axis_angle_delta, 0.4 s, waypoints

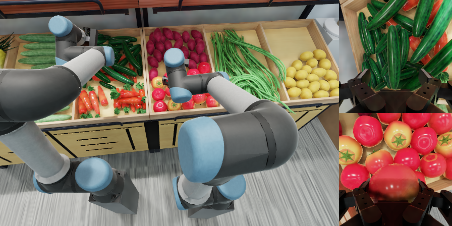R 460 -45 767, 29 -9 -95, -16 -99 5, 72. L 629 403 849, 57 -4 -82, -81 7 -58, 85. Camera -171 -18 1539, 53 1 -85, 5 -100 2

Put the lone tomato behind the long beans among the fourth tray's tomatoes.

right position: 0.1 0.0 -2.6; rotation: -0.11 0.99 0.00 10.7; gripper: 5.3
left position: 0.0 0.0 0.0; rotation: 0.80 -0.54 -0.28 0.3
